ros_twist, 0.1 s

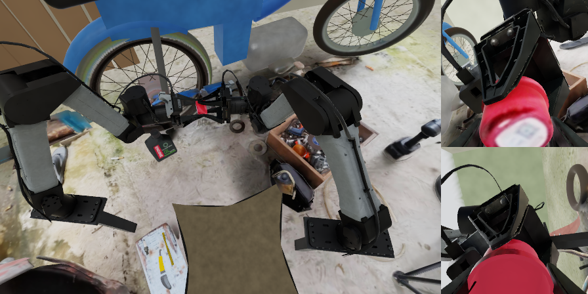R 338 24 527, -15 99 3, -15 1 -99, 49. L 336 42 522, 33 -94 -10, -89 -27 -37, 49. Camera -85 -106 1034, 48 10 -87, 11 -99 -6

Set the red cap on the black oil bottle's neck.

right_twist: {linear: {x: 0.000, y: 0.000, z: 0.000}, angular: {x: 0.00, y: 0.00, z: 0.00}}
right_gripper: {position: 0.008}
left_twist: {linear: {x: -0.003, y: 0.004, z: 0.000}, angular: {x: 0.00, y: 0.00, z: 0.00}}
left_gripper: {position: 0.007}
